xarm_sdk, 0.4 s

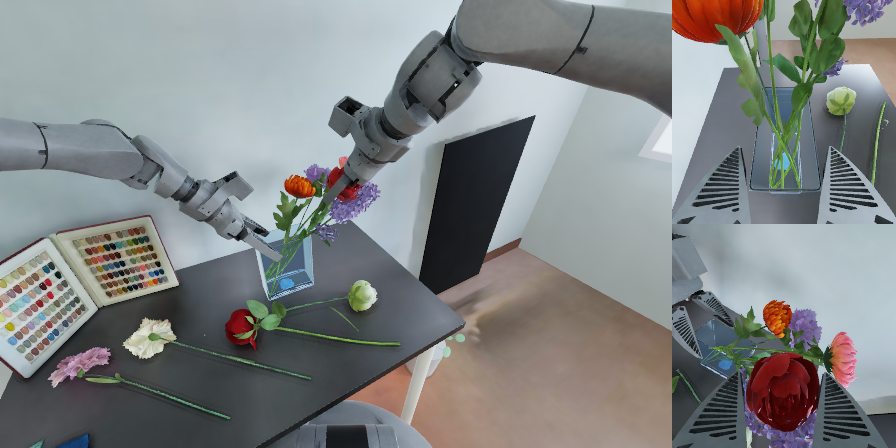R 469 9 337, 63 32 -71, 71 -60 36, 102. L 465 199 166, 29 -55 -79, -89 -46 0, 107. Base. Camera -117 23 602, 84 0 -54, 0 -100 0
right.set_servo_cartesian([468.6, 9.3, 337.1, 153.1, -37.2, 67.0])
right.set_gripper_position(724)
left.set_servo_cartesian([464.7, 198.6, 165.6, -179.8, -38.1, -62.7])
left.set_gripper_position(761)
base.move(0.0, 0.0, 0.0)

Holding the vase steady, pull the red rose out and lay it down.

right.set_servo_cartesian([468.4, 9.0, 335.3, 153.2, -37.1, 67.0])
right.set_gripper_position(628)
left.set_servo_cartesian([464.3, 198.6, 165.6, -179.9, -38.1, -62.7])
left.set_gripper_position(672)
